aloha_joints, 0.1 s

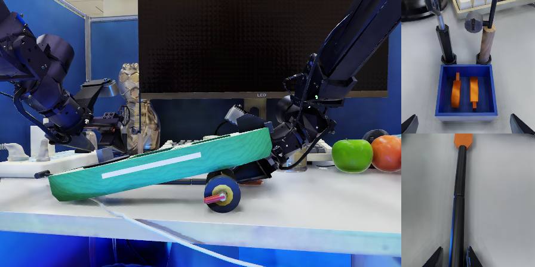R joints 11 144 113 -39 -55 -68, 493 -62 10, 1 84 -55, 100 -3 -2, 20. L joints -11 120 78 9 12 9, 558 169 61, 74 -36 -57, -42 -91 3, 75. Camera -33 -16 111, 100 0 -4, 0 -100 0
[-0.194, 2.095, 1.362, 0.151, 0.216, 0.154, 0.85, 0.198, 2.509, 1.969, -0.683, -0.952, -1.186, 0.23]

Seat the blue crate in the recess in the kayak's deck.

[-0.194, 2.095, 1.362, 0.151, 0.216, 0.154, 0.86, 0.206, 2.494, 1.947, -0.661, -0.901, -1.166, 0.29]
